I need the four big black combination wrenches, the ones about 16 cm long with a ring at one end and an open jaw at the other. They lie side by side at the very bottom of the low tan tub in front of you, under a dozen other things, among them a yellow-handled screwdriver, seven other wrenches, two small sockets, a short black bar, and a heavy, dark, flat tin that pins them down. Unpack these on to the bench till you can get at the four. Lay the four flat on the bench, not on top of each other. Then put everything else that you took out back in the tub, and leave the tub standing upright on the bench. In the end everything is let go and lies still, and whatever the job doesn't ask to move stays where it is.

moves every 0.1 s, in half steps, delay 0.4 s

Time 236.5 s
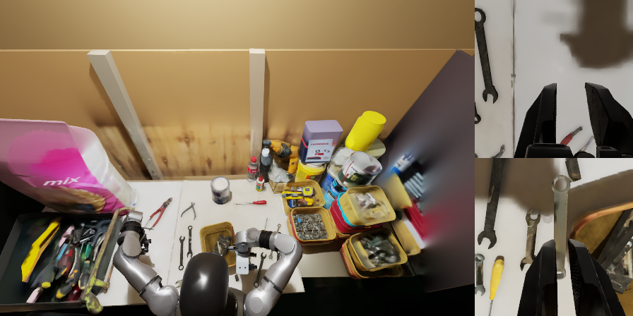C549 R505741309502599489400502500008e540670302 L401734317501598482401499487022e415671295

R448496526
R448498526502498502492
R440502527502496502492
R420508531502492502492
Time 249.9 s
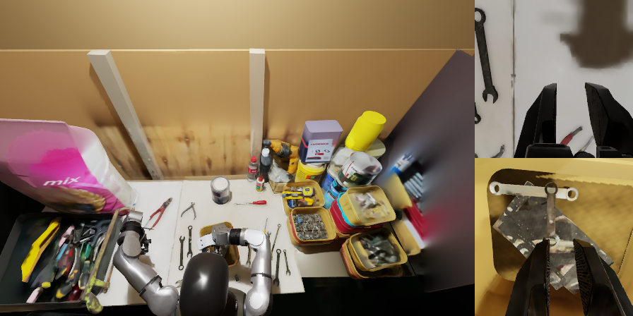C549 R478749323486599494467501594017e519685310 L401734317501598482401499487022e415671295

hold
hold
hold
R520486498502492500500
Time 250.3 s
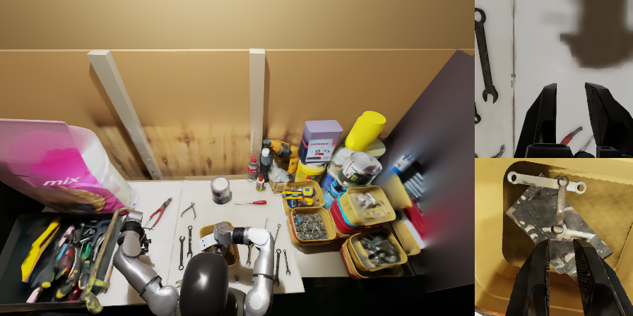C549 R479746321486599492462502592017e523681310 L401734317501598482401499487022e415671295

R542474497502482498500
R562476493502472498506
R571488486502466498506
R573494484502466498500
R573496482502464498500
R575498484502464498500
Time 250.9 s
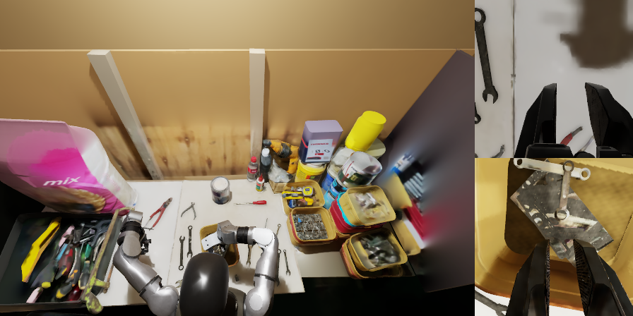C549 R484743322487599493457501590018e527679309 L401734317501598482401499487022e415671295

R575500486502464498500
R575502484502464496500
R577504484502464496500
R577506484502466496500
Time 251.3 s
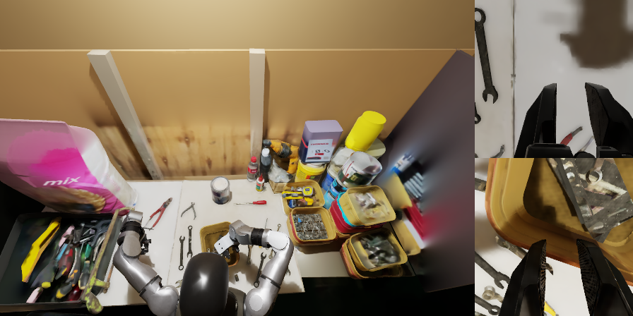C549 R498741320489599492442500581022e539675304 L401734317501598482401499487022e415671295

R579506484500466498500
R579506484500466498500
R581506485500466496500
R579508486500466496500
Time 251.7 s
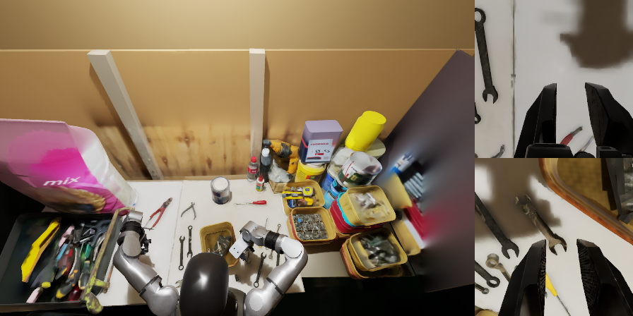C549 R514740319493600494425499566022e549673295 L401734317501598482401499487022e415671295

R581508487500466498500
R581508487500468498500
R583510485500468498500
R583512485500470498500
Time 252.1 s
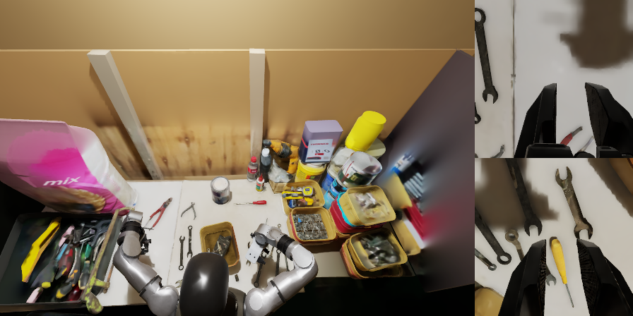C549 R528740317496600495414499550022e555673288 L401734317501598482401499487022e415671295

R585512485500470496500
R581516487502470496500
R573518488502474498500
R565520491500478498500
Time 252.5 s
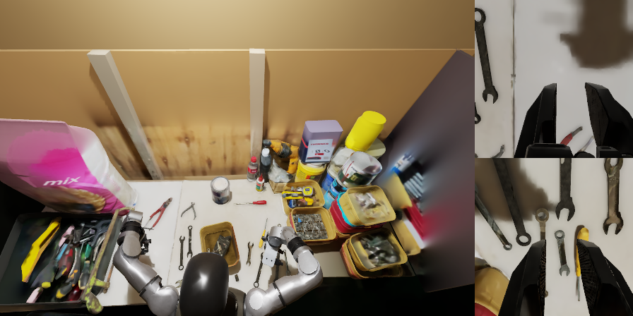C549 R541741316497600496406499535022e557673285 L401734317501598482401499487022e415671295

R556516493500482496500
R538510493500490496500
R524514494500492498500
R518520495500494500500
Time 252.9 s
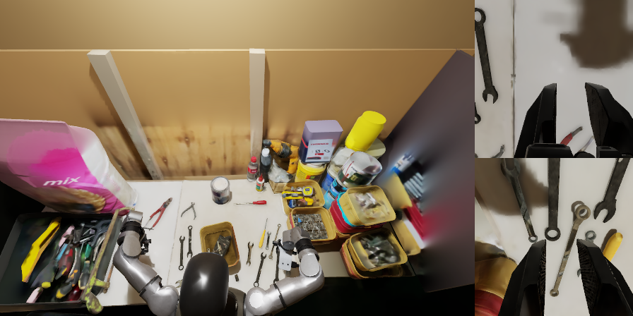C549 R554744315499600498402499517022e558674283 L401734317501598482401499487022e415671295

R518522495500492500500
R516520497500494500500
R514516495500494498500
R512516495
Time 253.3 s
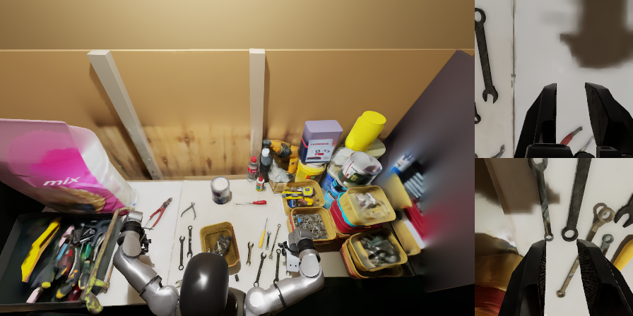C549 R560746315500600498400501509022e558675283 L401734317501598482401499487022e415671295

R511516493498496500500
R511516491
R513516491498498498500
R511512491
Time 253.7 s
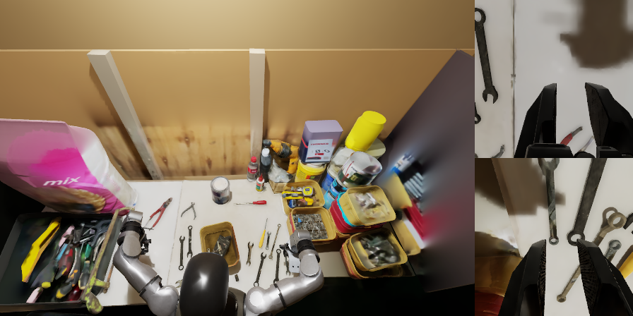C549 R562748315501600500400501504022e558676283 L401734317501598482401499487022e415671295

R507508491
R503506490
R503506490
R503506490
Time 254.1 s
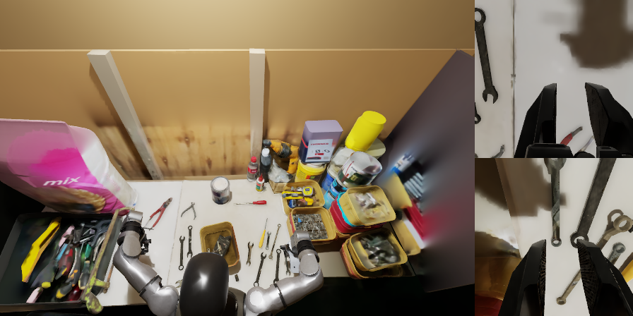C549 R563750315501600500400501502022e558677284 L401734317501598482401499487022e415671295

R503506490
R503504492
R502502496
hold
hold
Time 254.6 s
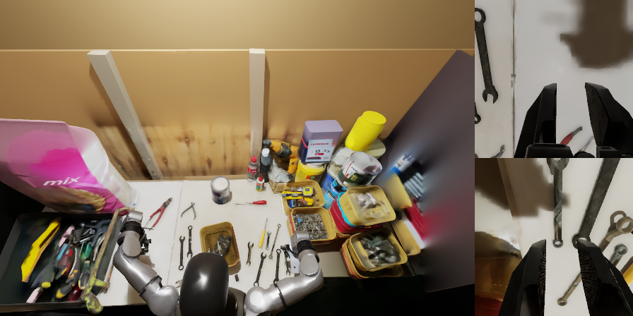C549 R563750315501600500400501501022e558677284 L401734317501598482401499487022e415671295

R502526498
R500552496498498502500
R500564500
R502560506
R506542505
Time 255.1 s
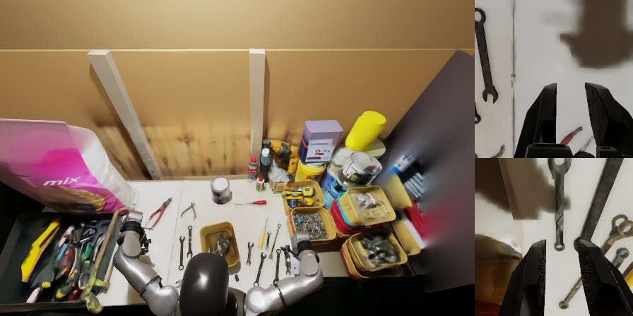C549 R564752314502600499400502502022e558678284 L401734317501598482401499487022e415671295

R506528505
R504516504
R504512502
R502508502
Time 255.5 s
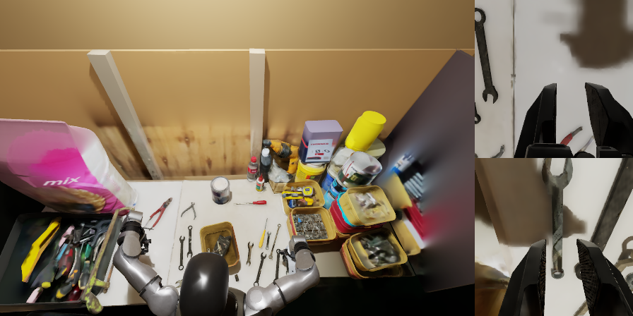C549 R563762313500600497400500501022e557683287 L401734317501598482401499487022e415671295

R502506502
R502506500
R502506500
R502506500500498498477
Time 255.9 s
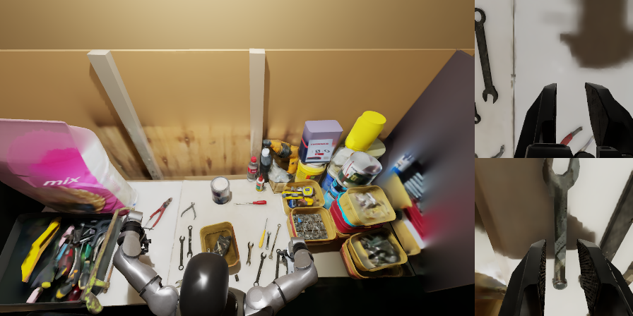C549 R563765313500600498400500502022e557685287 L401734317501598482401499487022e415671295

R502506500502498498477
R494506498500498500489
R494506498500498500492
R496506498500498500492
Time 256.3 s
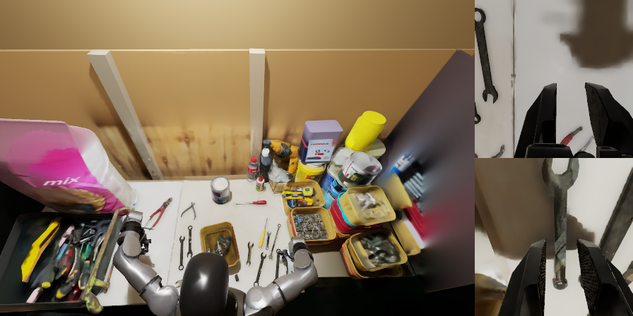C549 R564765313501600498400501502011e557685288 L401734317501598482401499487022e415671295

R496506498498498500492
R496474498
R494444498
R478414498
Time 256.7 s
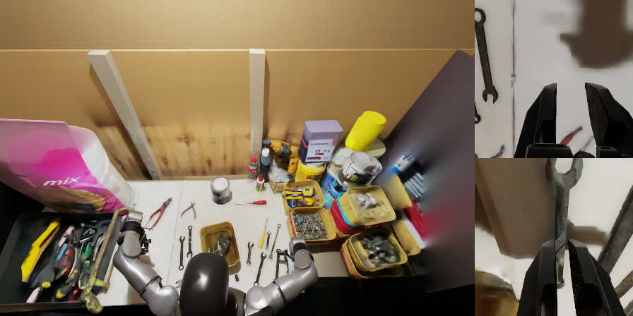C549 R564765313501600499400501502008e557685287 L401734317501598482401499487022e415671295

R466402497498502502492
R466436497
R476474496
R488498497
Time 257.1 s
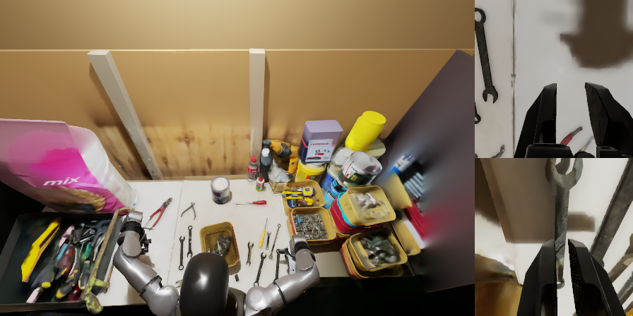C549 R564759314502600500400502502008e558681286 L401734317501598482401499487022e415671295

R492498503
R492498505
R494498504
R494498502
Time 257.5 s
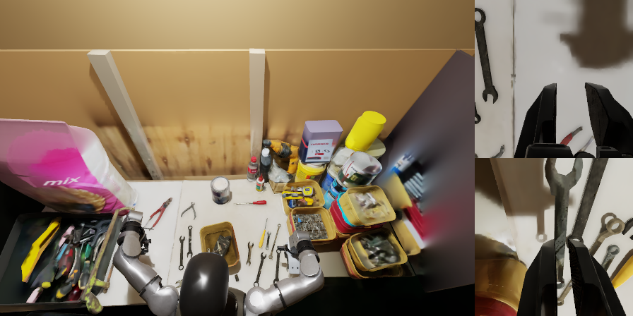C549 R561749314501600499400501503008e558676283 L401734317501598482401499487022e415671295

R496498502
hold
hold
hold
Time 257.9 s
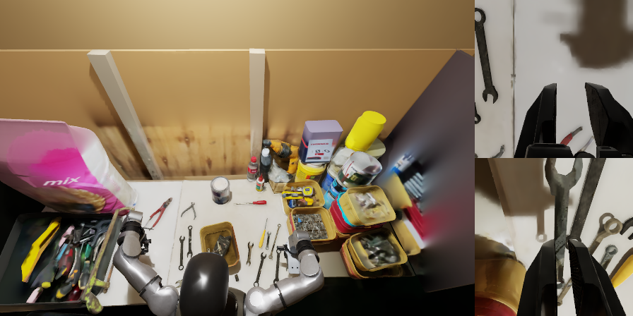C549 R560749314501600499400501503008e558676283 L401734317501598482401499487022e415671295

R488482503
R476466504500502498492
R448466506
R430474506498504502492
R424482506
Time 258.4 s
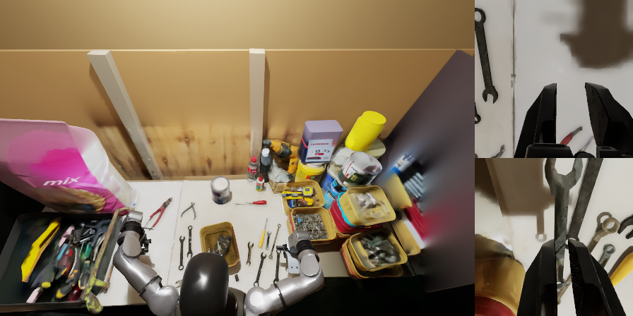C549 R560748314501600499400501503008e558675283 L401734317501598482401499487022e415671295

R420488506496504502492
R418494507496506502492
R414496509498506502492
R442498503498506502492
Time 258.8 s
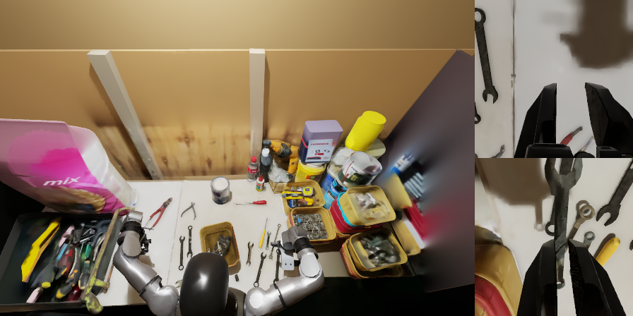C549 R552742316502600500400502504008e557673284 L401734317501598482401499487022e415671295

R442500505
R434500507
R417500511500504500492
R444500507498506500492
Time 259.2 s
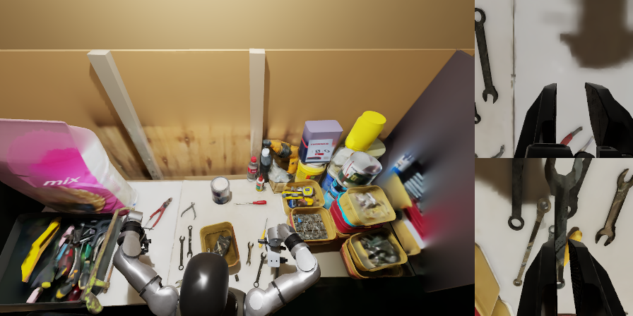C549 R537741318502600499400502505008e554673289 L401734316501598482401499487022e415671295

R444500507498508500492
R437500509500506500492
R419500513
R445498509
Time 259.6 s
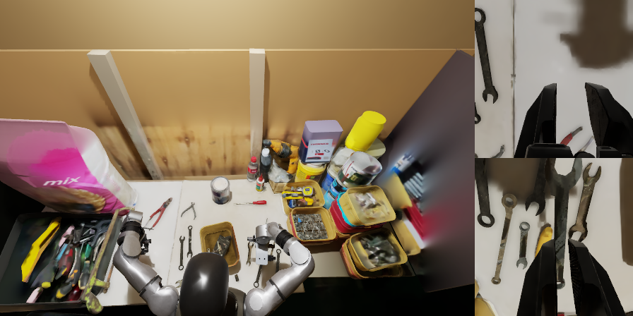C549 R525741320502600499400502506008e550673294 L401734316501598482401499487022e415671295

R443496513500506502492
R433498513500506502492
R415498517502506502492
R447496516502508502492
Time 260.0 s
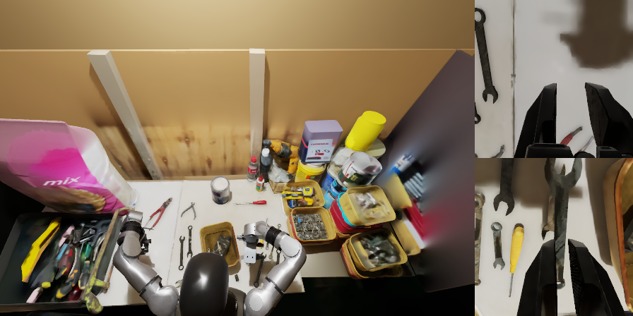C549 R514741321503600499400503508008e544673300 L401734316501598482401499487022e415671295

R445498516502508502492
R435500517502506502492
R415502517
R447496518502506502492
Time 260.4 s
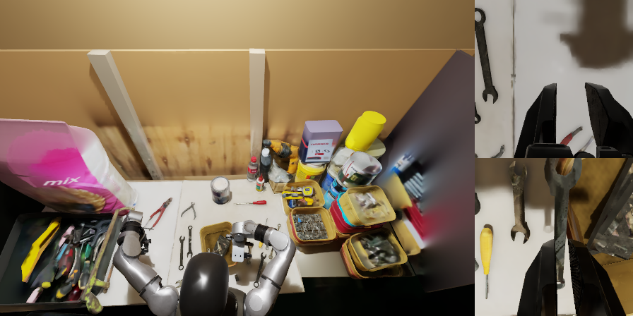C549 R504742322503600498400503509008e538675305 L401734316501598482401499487022e415671295

R447502518502508502492
R437510519502508502492
R447508514
R473520514502506502492
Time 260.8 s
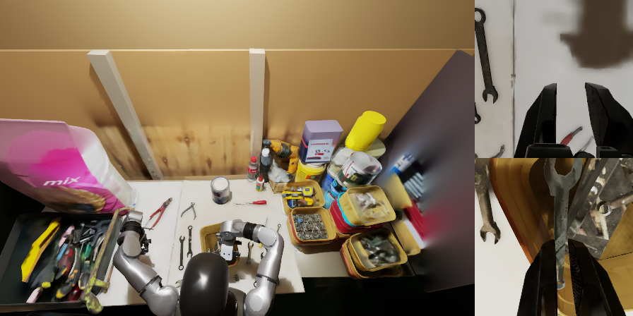C549 R493743324503600498401503510008e529677308 L401734316501598482401499487022e415671295

R487536509
R489548507
R499546510
R503530510
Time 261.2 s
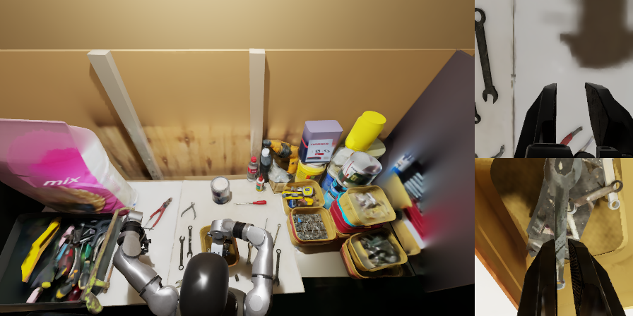C549 R484745326503600498401503512008e520680310 L401734316501598482401499487022e415671295

R503516508
R500504506504500500514
R498502504502500500512
R498500502502500500509
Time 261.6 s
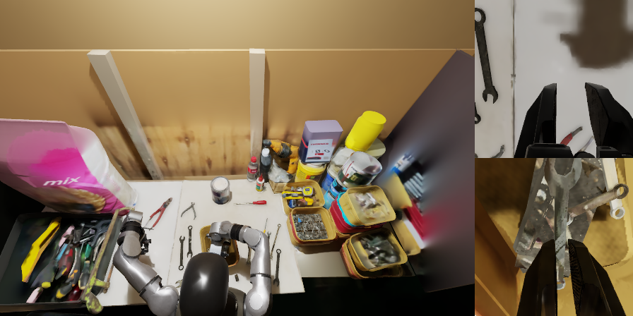C549 R482753326502600497401502514008e518684310 L401734316501598482401499487022e415671295

hold
hold
hold
R500476502
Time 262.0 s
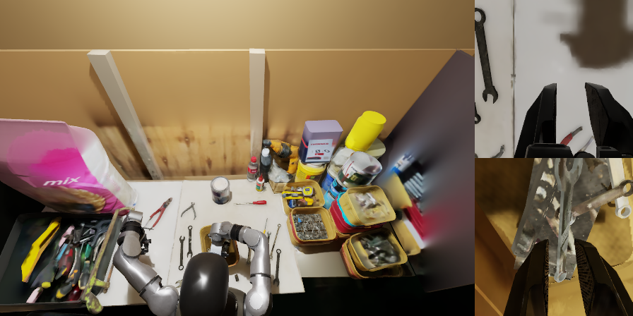C549 R482754327502600498401502514019e518685310 L401734316501598482401499487022e415671295

R500452500
R514442501
R524446498498502502500
R518468495
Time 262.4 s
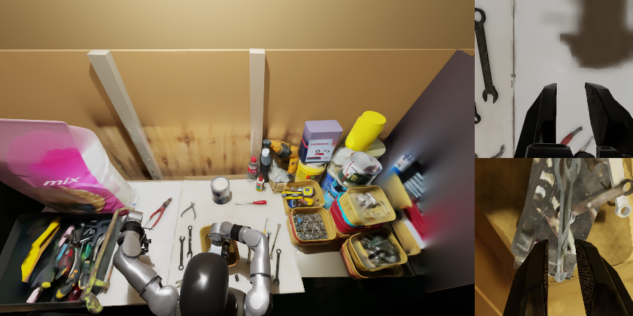C549 R482754327502600499401502514019e518685310 L401734316501598482401499487022e415671295

R504486494
R496496494
R496496498
R496496498
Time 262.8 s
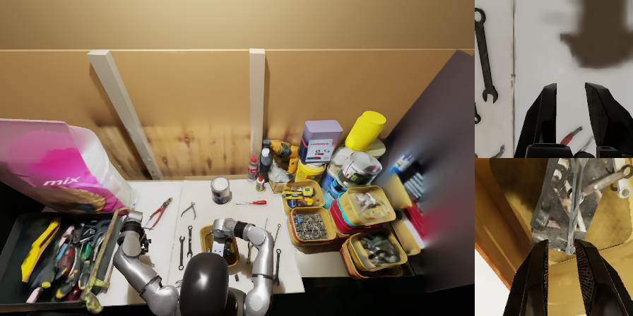C549 R486745328503600500401503515019e521680310 L401734316501598482401499487022e415671295

R496494500
R496496500
hold
hold
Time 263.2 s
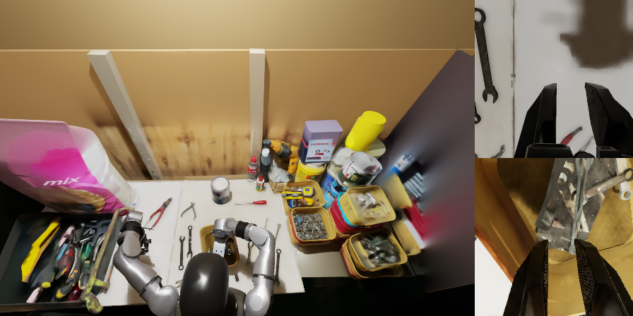C549 R487745327503600500401503514019e522679310 L401734316501598482401499487022e415671295

hold
R518490503
R536484503500502500500
R558484503
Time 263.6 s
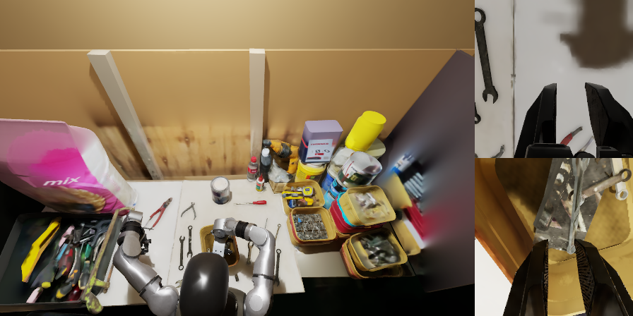C549 R486744327502600499401502515019e524678310 L401734316501598482401499487022e415671295

R570492500498500500500
R570498500
R572502502498500498505
R576506502498500498505
R578506502
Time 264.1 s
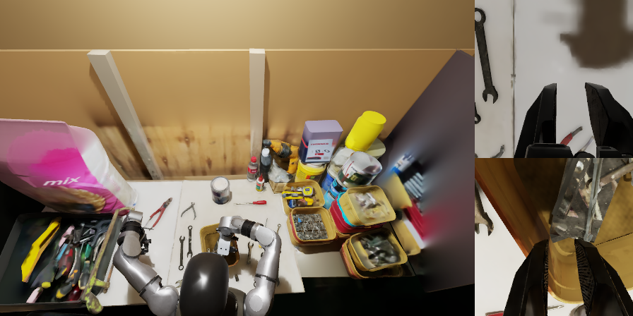C549 R493741329501600499402501518019e529676308 L401734316501598482401499487022e415671295

R581506504
R583508503498500496500
R581510504
R581512505498502498500
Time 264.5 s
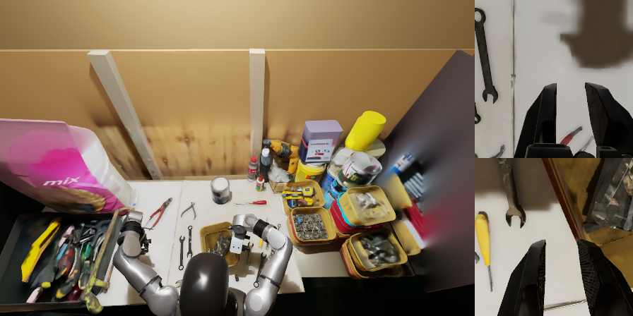C549 R506740330501600499402501520023e537675305 L401734316501598482401499487022e415671295

R585514505
R585514503498502498500
R576520502
R566524501498502496500
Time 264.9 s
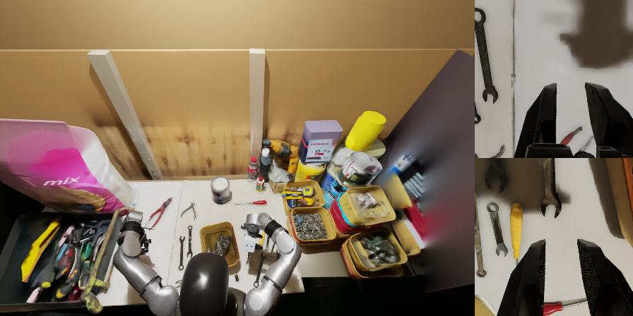C549 R520740331501600499402501521023e543675301 L401734316501598482401499487022e415671295

R558524501
R548520500
R530512500
R522516498498502498500
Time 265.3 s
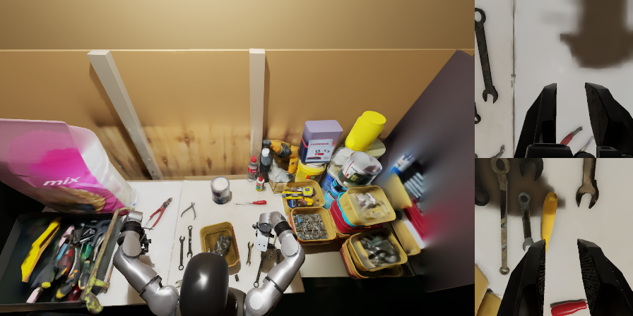C549 R534743333500600499403501522023e546677299 L401734316501598482401499487022e415671295

R516522497
R518524497
R516520497
R514518497
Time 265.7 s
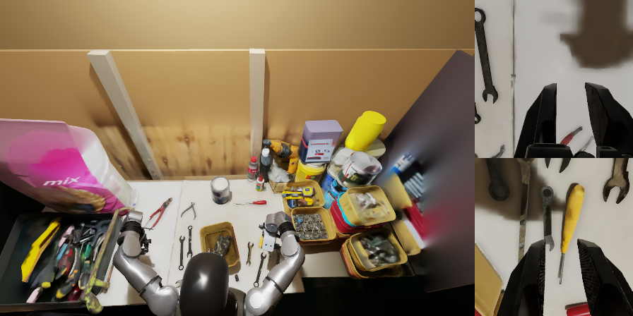C549 R539745333501600500403501523023e547679299 L401734316501598482401499487022e415671295

R514516495
R514516495
R514516495
R514514495
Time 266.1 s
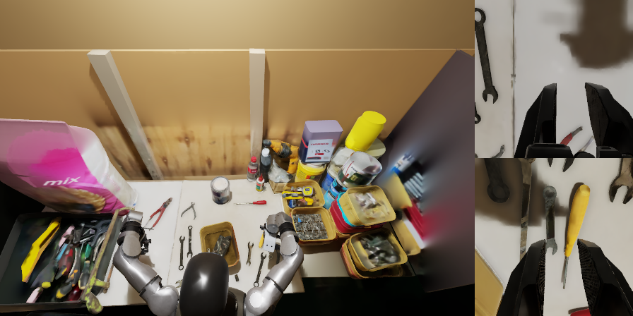C549 R540748334500600500403500524023e546680300 L401734316501598482401499487022e415671295

R512510495
R509508493
R507508493
R507508493
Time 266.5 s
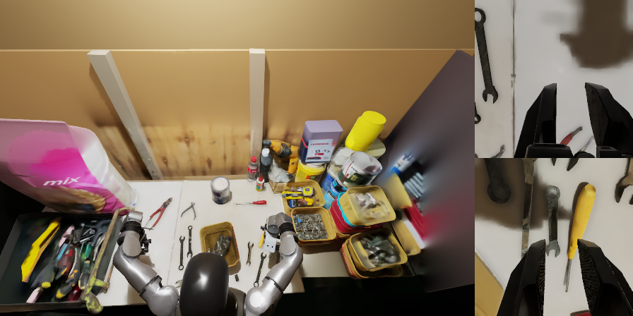C549 R541749334500600500403500524023e546681300 L401734316501598482401499487022e415671295

R507506493
R506504496
R504504496
R504504496
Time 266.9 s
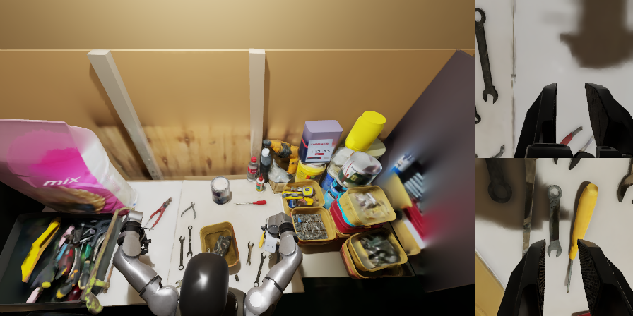C549 R542750334500600500403500524023e546682300 L401734316501598482401499487022e415671295

hold
hold
hold
R502524500500502500500
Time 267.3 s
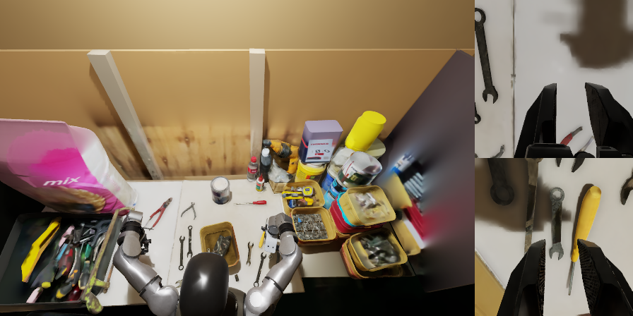C549 R542751333501600499403501524023e546682300 L401734316501598482401499487022e415671295

R504550498
R504560502
R506556505
R507540507
R508526505
R506514505
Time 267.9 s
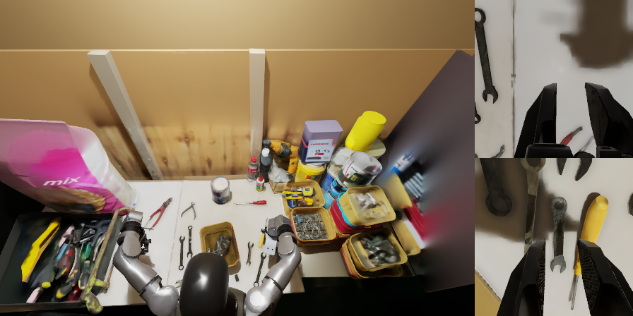C549 R542758332500600497403501524023e545686301 L401734316501598482401499487022e415671295

R504512504
R504508502
R506506502
R504502502
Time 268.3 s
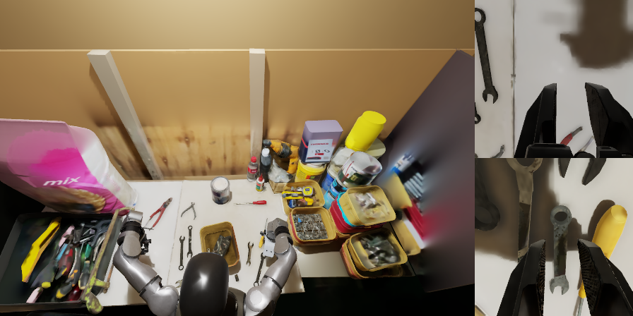C549 R542764332500600498403501524023e543690302 L401734316501598482401499487022e415671295

R504502502
R504502500500502498476
R504502500500502498476
R500502498500500500488
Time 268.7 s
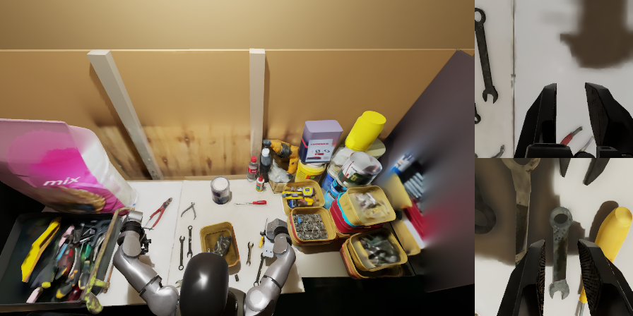C549 R542765333500600499403501525023e542691302 L401734316501598482401499487022e415671295

R502502498498500498490
R502502498498500498490
R502502498500500500490
R502474498
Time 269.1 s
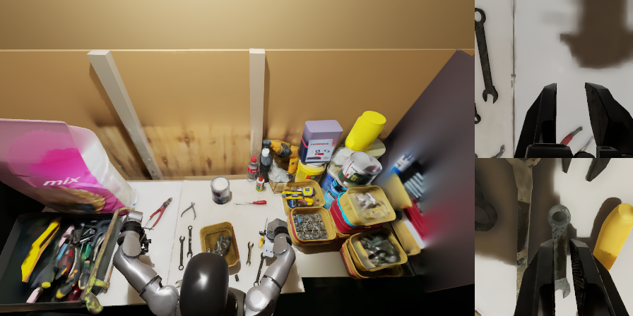C549 R543765333501600499403501525010e542691302 L401734316501598482401499487022e415671295

R500446498
R484420499
R466410501500496504490
R439414495498494504490
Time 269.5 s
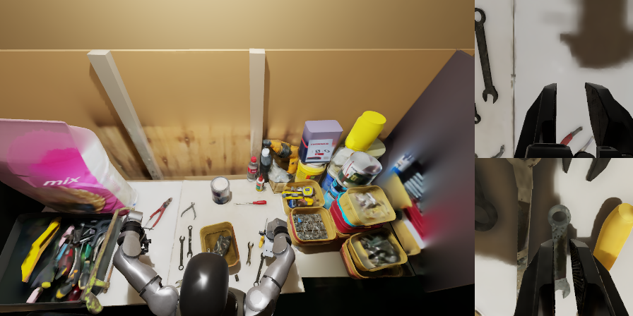C549 R543765333502600499403502525010e542690302 L401734316501598482401499487022e415671295

R417424491498492506490
R433454491500496506490
R465478495
R486492501
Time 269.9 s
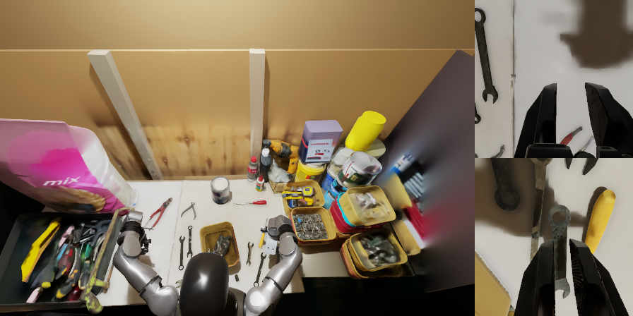C549 R542750332505600499403505524010e546682300 L401734316501598482401499487022e415671295

R491492507
R491492507
R491490507
R491492507
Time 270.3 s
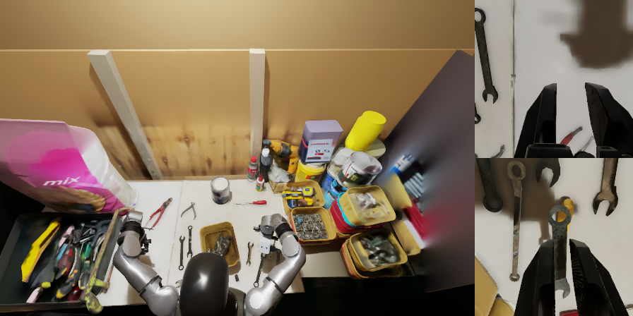C549 R535745331504600498403504522010e547677299 L401734316501598482401499487022e415671295

R494494504
R496496502
hold
hold
